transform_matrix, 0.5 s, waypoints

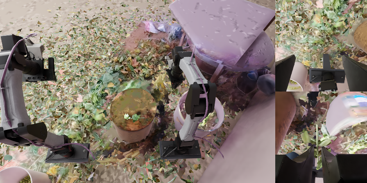R 336 -296 411, 11 2 -99, 19 -98 0, 13. L 274 360 602, 50 2 -87, 2 -100 -1, 87. Camera -162 -48 1218, 50 -3 -86, -3 -100 2
right matrix: 0.974 0.194 0.114 0.336 0.192 -0.981 0.023 -0.296 0.116 0.000 -0.993 0.411; gripper: 0.013
left matrix: 0.868 0.024 0.495 0.274 0.017 -1.000 0.017 0.360 0.496 -0.006 -0.869 0.602; gripper: 0.087

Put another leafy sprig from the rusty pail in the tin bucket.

right matrix: 0.884 -0.447 0.139 0.270 -0.441 -0.895 -0.070 -0.443 0.156 0.001 -0.988 0.391; gripper: 0.006
left matrix: 0.868 0.023 0.496 0.274 0.017 -1.000 0.017 0.360 0.497 -0.006 -0.868 0.602
